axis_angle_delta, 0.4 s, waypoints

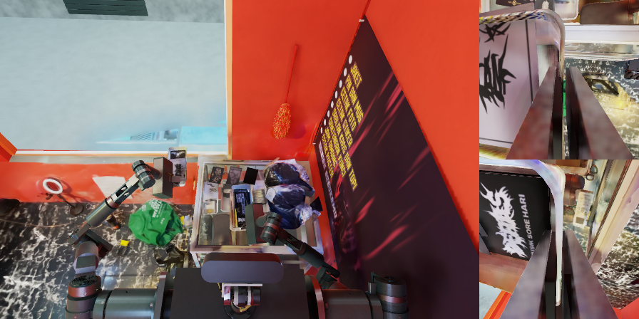R 353 -30 122, 23 33 -91, -96 -9 -27, 2. L 519 271 190, 27 -27 -92, -96 -7 -26, 2. Camera -100 19 1291, 57 -2 -82, 0 -100 3

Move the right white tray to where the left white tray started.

right position: -0.4 16.1 -2.6; rotation: -0.26 0.08 -0.96 1.1; gripper: 0.0
left rotation: 0.46 -0.85 0.27 0.1; gripper: 0.0
